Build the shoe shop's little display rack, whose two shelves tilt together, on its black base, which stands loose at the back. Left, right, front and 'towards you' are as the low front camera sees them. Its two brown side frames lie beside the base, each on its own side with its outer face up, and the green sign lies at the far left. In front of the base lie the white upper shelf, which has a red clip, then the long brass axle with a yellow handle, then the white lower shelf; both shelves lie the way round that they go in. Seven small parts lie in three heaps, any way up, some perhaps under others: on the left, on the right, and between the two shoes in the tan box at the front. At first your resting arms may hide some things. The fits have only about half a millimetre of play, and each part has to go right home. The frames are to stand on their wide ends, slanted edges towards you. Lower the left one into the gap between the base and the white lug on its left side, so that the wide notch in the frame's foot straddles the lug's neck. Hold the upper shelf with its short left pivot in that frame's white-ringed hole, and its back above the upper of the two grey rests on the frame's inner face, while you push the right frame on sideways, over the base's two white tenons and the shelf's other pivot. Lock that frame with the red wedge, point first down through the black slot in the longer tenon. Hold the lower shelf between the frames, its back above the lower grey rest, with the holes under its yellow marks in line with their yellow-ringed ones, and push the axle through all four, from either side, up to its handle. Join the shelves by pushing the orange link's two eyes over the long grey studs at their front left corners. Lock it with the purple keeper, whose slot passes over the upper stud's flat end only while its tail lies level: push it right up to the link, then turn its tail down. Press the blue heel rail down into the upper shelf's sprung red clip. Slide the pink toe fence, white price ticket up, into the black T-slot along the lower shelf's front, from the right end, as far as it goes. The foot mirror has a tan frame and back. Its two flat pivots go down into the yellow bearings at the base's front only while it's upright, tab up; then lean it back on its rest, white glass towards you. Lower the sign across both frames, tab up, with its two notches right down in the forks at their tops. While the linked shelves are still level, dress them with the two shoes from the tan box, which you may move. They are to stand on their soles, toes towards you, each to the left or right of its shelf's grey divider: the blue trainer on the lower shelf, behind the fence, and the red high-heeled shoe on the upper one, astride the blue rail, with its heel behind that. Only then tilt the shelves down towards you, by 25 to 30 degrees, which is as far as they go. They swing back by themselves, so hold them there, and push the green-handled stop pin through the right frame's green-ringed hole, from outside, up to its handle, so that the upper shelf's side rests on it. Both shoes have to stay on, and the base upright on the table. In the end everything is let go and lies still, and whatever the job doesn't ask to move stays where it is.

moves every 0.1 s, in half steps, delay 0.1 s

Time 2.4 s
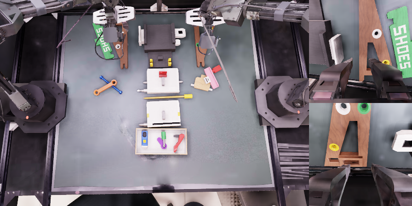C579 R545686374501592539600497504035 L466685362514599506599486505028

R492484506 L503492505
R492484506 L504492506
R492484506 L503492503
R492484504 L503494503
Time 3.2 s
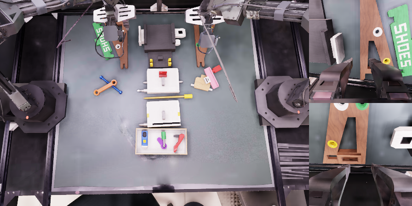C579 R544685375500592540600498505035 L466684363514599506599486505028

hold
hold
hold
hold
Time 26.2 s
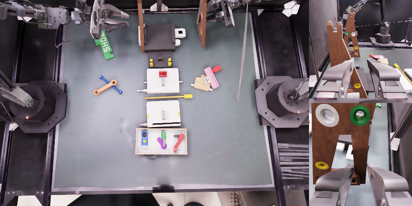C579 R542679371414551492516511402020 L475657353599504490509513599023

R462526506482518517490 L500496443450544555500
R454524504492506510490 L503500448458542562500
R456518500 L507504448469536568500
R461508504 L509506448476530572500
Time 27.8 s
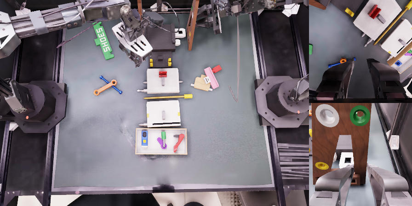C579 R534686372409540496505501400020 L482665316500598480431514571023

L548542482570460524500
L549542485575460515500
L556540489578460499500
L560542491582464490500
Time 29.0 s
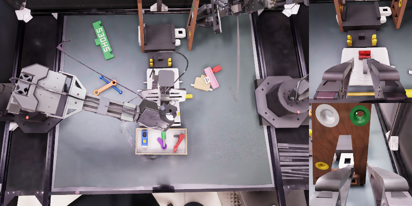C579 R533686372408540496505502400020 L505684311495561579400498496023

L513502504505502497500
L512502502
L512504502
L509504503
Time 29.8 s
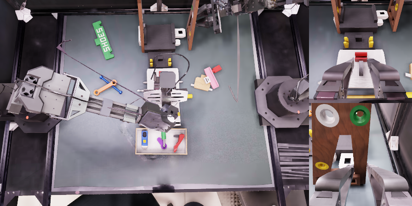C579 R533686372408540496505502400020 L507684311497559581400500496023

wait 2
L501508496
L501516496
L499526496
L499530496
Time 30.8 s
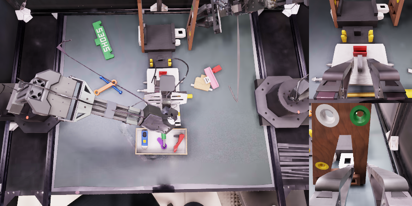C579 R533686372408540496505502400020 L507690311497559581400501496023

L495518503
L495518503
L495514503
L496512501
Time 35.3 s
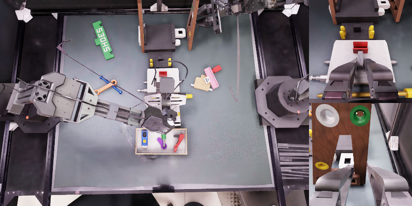C579 R533686372408540496505502400020 L507694310497558581400499497010

L507400536
L517378563505498491491
L522368592508498488491
L525360608511498487491
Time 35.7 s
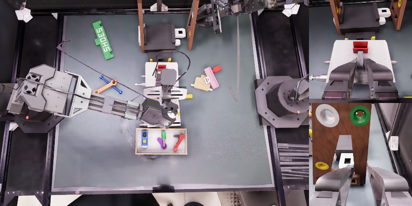C579 R533686372408540496505502400020 L506684316494559580400494497010

L527358621513498487491
L524360628513498487491
L521378632511498487491
L517392630509498486491
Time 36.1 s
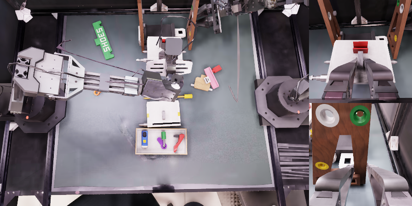C579 R533686372408540496505502400020 L508669336493557582400494496010

L513418612509500486491
L510436596509500486491
L509452575508502488491
L508462564508502488491
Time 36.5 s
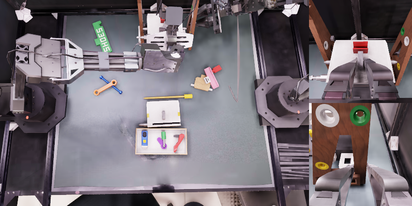C579 R533686372408540496505502400020 L508664354492556582400495494010

L507468547508502490491
L508468539507502492491
L509468524507502492491
L510466514508502494491
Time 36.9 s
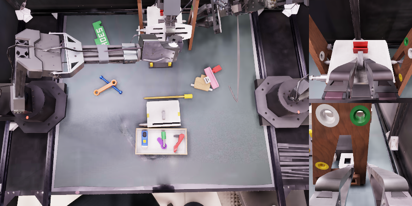C579 R533686372408540496505502400020 L508665361494557582400497495010

L509466510508502494491
L509464510508500494491
L510464508508502494491
L510462508509502492491
L509468505506502494491
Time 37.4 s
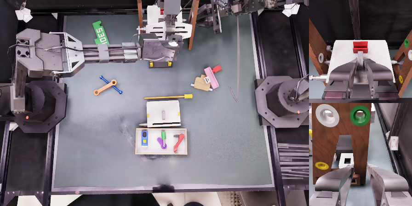C579 R533686372408540496505502400020 L508664362494556583400497495010

L507472504504500493491
L506476502502500494491
L502482501
L500488500
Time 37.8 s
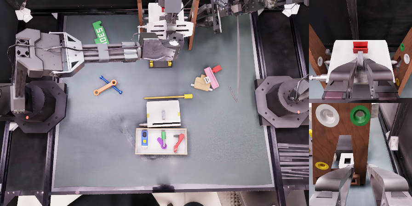C579 R533686372408540496505502400020 L509662362496554584400499496010

L500494500
hold
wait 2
L496500499
L494498500
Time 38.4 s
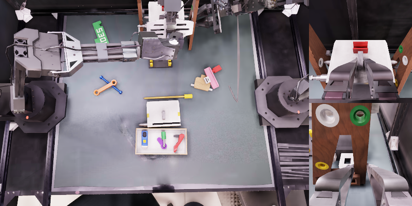C579 R533686372408540496505502400020 L509661362496554584400500495010

L485502499
L480508497
L481512500
L484510499
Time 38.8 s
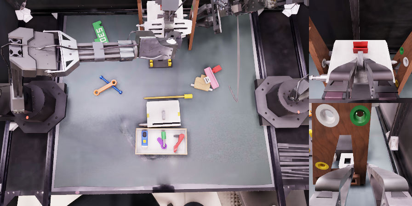C579 R533686372408540496505502400020 L508659362497554584400501495010

L481512500
L481510500
L481510500
L480510502
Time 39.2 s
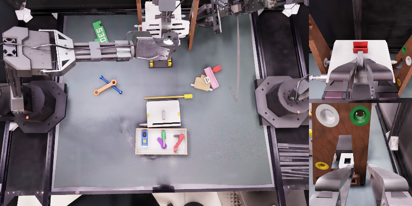C579 R533686372408540496505502400020 L506660362497554584400502496010

L484508503
L487506502
L487506502
L489508502
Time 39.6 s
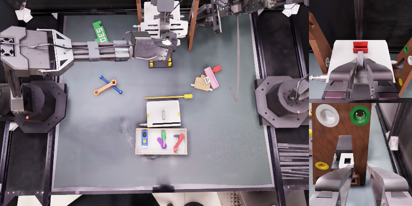C579 R533686372408540496505502400020 L505660362498554584400502496010

L489506502
L489504502
L491506501
L496504501
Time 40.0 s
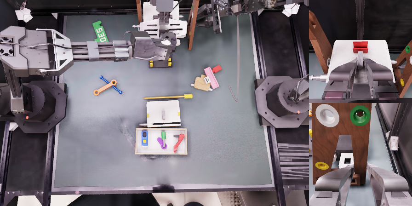C579 R533686372408540496505502400020 L504660362497554584400501496010

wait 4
R498502499 L500500500
R496504499497502501490
R491506495
R485510493
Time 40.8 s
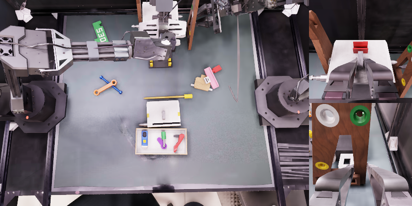C579 R533685373408539497504501400020 L504660362496554584400500495010

R480512489
R480514489
R479514493
R482512496
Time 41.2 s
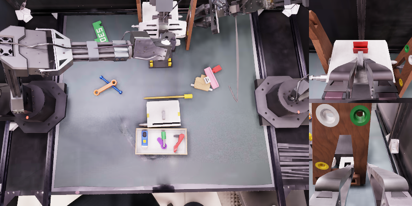C579 R531685372408539497503501400020 L504660362496554584400500495010

R477510492
R475510492
R475508492
R478508490
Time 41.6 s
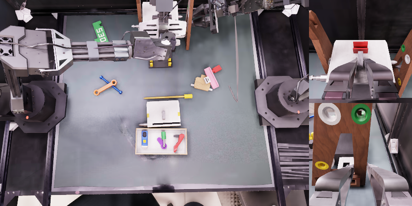C579 R530685372408540498503502400020 L504660362496554584400500495010

R480508489
R482510490
R482508490
R484508490
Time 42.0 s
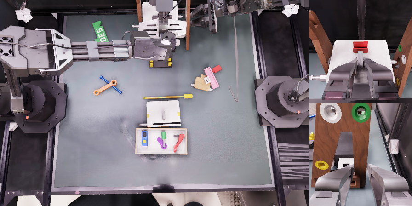C579 R530686372408539498503502400020 L504660362496554584400500495010

R487508489
R487508489
R489506490
R496500494
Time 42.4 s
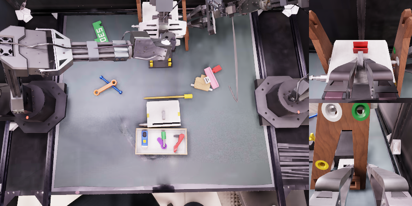C579 R528687372408540497503501400020 L504660362496554584400500495010

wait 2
R498500499
R494498500
R486500497
R482498498
R482498496
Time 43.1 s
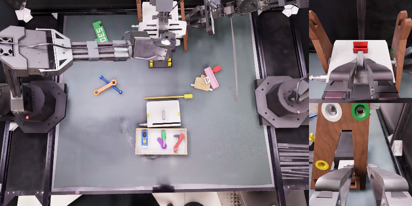C579 R527687371408540497504501400020 L504660362496554584400500495010

R480496496
R478496497
R474494495
R472494495
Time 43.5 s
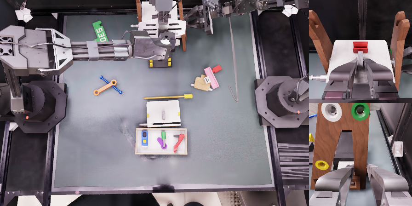C579 R525687372408540497504501400020 L503661362495554584400499495010

R473496493 L503498497
R475494492 L505498497
R482496492 L503498497
R482496490 L503498497
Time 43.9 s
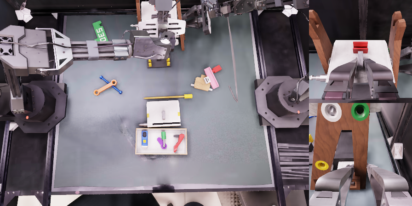C579 R524687372408540497503501400020 L503661363495554584400499495010

R482494490 L503500497
R484496490 L503498497
R482496490 L503498497
R484496490 L503498499
R482496490
R482494490
R482496490 L503498497
R484496492
R484496490 L503498497
R484496490
R486496491499498504490
R488496492497500508490
R492496493500500513490
R500496494498500518490
R506496494497500520490
R514496496497502520490
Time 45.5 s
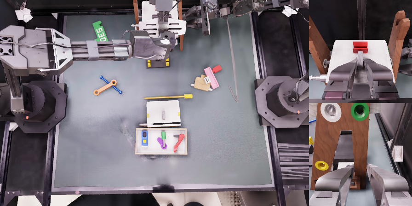C579 R523687372406533497504501400020 L504660362496554584400500496010

R515496499498502518490 L496502501
R516496501497504516490 L494502504
R511496504497504509490 L492502506
R503496503498504506490 L494504506
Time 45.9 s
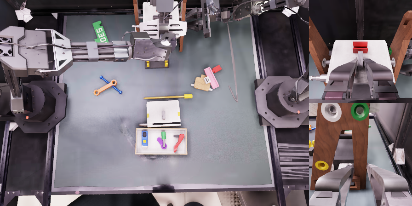C579 R523687371403524497504501400020 L504660361497554584400500496010

R497496501 L496504505
R493496502 L496504507
R490494499 L496504505
R487494500 L496502505
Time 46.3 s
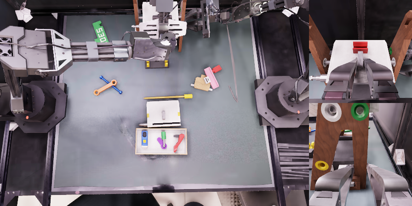C579 R522687371403523498503500400020 L504660362496554584400500496010

R485496499 L499502504
R484496499
R484494499
R488494498
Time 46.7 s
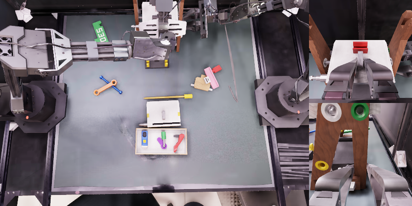C579 R520687371403522498502500400020 L503660362496554584400500495010

R494494500
R496494499
R496494499
R496494499
R496494499
R496494499
R496494499
R496494501
R496494501
R496494499
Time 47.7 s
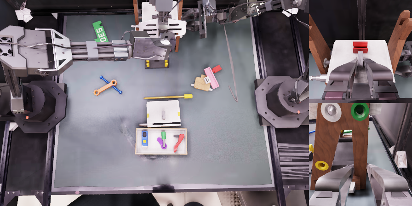C579 R519687371403523498502500400020 L503660362496554584400500495010

R497496497
R496494499
R497496497
R498496499
R498496499
R498496499
R497496497
R498496499
R498496499
R498496499
R498496499
hold
R501498498
R504498499499502502490
R500496500
R497496503499500502490
R497500503
R493502502
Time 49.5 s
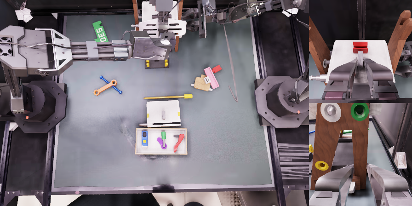C579 R519687371403522499501500400020 L503660362496554584400500496010

R492502499498500499490
R491506497499502497490
R490502492498502499490
R489500490499502502490 L503500497
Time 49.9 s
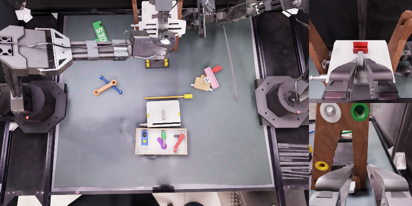C579 R519687372403523499501501400020 L503660363496554584400500495010

R491496490 L503500497
R494494494499498504490 L503498497
R494496492 L504500495
R492498491499498502490 L504502495
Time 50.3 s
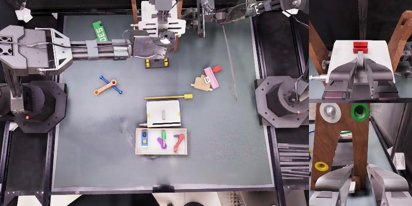C579 R518687372403523500500501400020 L503660363495554584400500495010

R493498489 L504500495
R494498492 L503502497
R493498489
R492498491 L503500497
R493498489 L503500497
R494498492
R494498492 L503502497
R493498489
R493498489 L503500497
R493498489
R493498489
R494498492
R493498489
R493498489
R493498489
R493498489
R493498489
R496498492498496499490
R500500494499492496490
R498498493499494496490
R496496492499496496490
R492498491
R491500490
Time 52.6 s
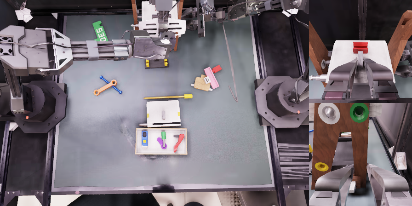C579 R518687372403525498502500400020 L503660363495554584400500495010

R489502490502496501490
R484502492
R483502494
R482500496500494500490
R483498494
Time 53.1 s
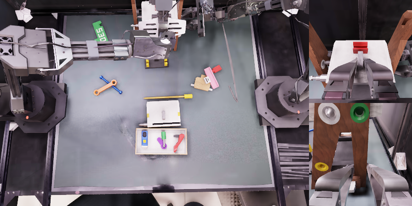C579 R518687372403525498502500400020 L503660363495554584400500494010

R483494488501496498490
R486496487
R487498487499498502490 L501498496
R487498487 L501500496
R487498487 L501500496
R487498487 L503498497
R487498487 L501500498
R487498487 L501500496
R487498487
R487498487
R487498487 L501500496
R487498487
R487498487
R487498487
R487498487 L503498497
R487498487 L501500498
R491498489501498498490
R494498492501496496490
R496500494500496494490 L503498497
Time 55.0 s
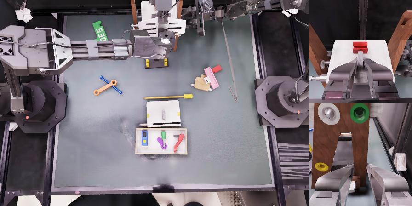C579 R517687372404526497503500400020 L503660363495554584400500494010

R497498495501494492490 L501500498
R493498496502494494490
R491498497 L501500496
R487502494 L501500496
